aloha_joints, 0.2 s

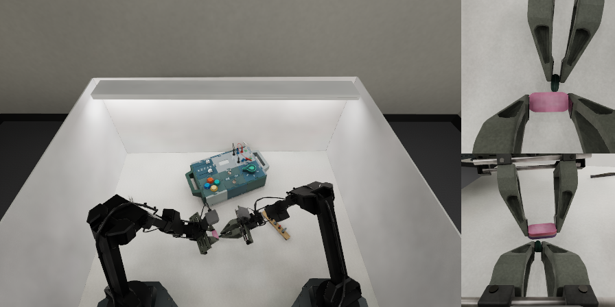R joints 22 40 29 -90 -63 23, 262 32 54, -24 88 -41, 97 25 -2, 6. L joints -29 14 55 68 -23 -33, 256 74 62, 22 -54 -81, -92 -38 0, 36. Camera -127 18 975, 67 -1 -74, -1 -100 1
[-0.503, 0.244, 0.966, 1.179, -0.400, -0.570, 0.52, 0.376, 0.703, 0.503, -1.573, -1.093, 0.404, 0.08]

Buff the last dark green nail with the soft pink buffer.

[-0.594, 0.212, 1.036, 0.814, -0.373, -0.384, 0.00, 0.376, 0.703, 0.503, -1.573, -1.093, 0.404, 0.00]
